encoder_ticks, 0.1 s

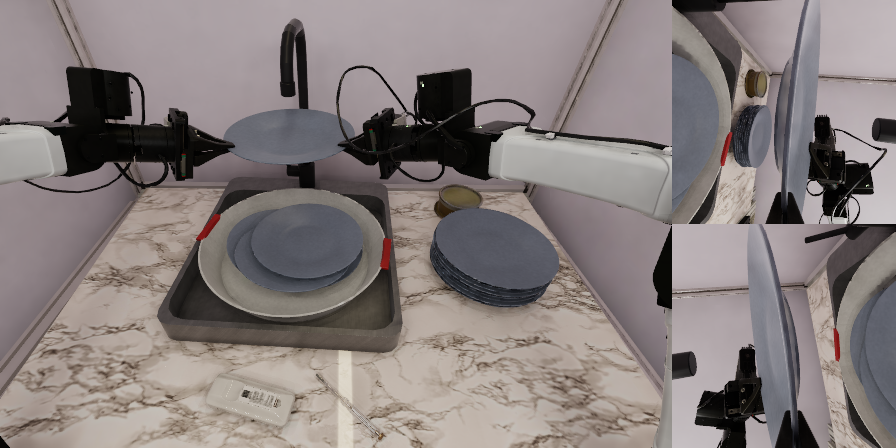R joints 33 116 101 -4 -27 82, 468 -18 289, 49 83 -28, -14 -24 -96, 3. L joints -11 101 82 -4 48 -74, 457 189 288, 48 -84 -26, 15 -21 97, 3. Camera -79 1 563, 77 -1 -64, 0 -100 2
2419,3364,3200,2004,1746,2979,3,1920,3192,2975,1997,2590,1206,3

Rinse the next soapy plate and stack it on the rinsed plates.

2420,3359,3199,2001,1740,2978,0,1921,3193,2975,2004,2599,1202,0
